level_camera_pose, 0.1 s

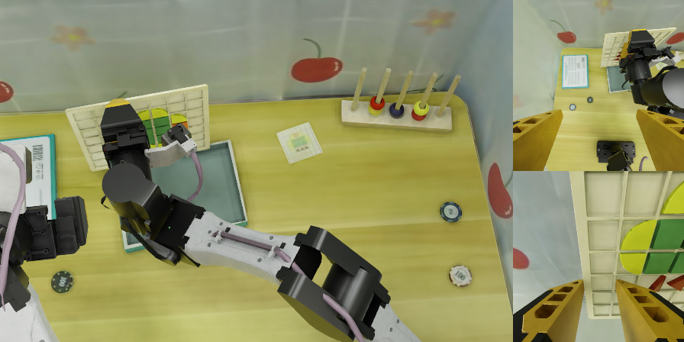R -210 870 481, -23 3 97, -4 100 -4, 39. L -285 755 271, -6 82 57, 99 0 11, 94. Camera 1110, 0 92 40, 100 0 0
R448718370477503597496600496039 L429689318494582557599500511094

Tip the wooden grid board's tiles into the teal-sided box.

R449717367478497597501600504000
